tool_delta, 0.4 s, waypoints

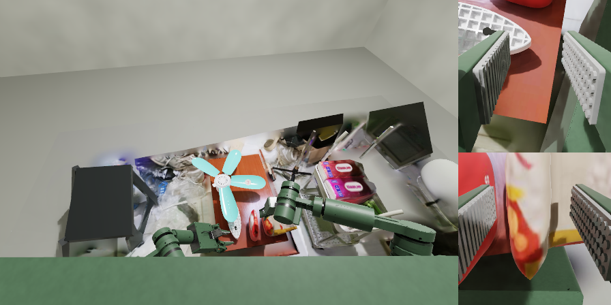R 193 892 321, 0 100 9, 100 0 2, 50. L -1 877 228, 55 81 20, 33 1 -94, 35. Base. Camera 1004, 0 79 62, 100 0 0

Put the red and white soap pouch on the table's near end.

R507519441500500500527 L500500500500500500537 B500500500
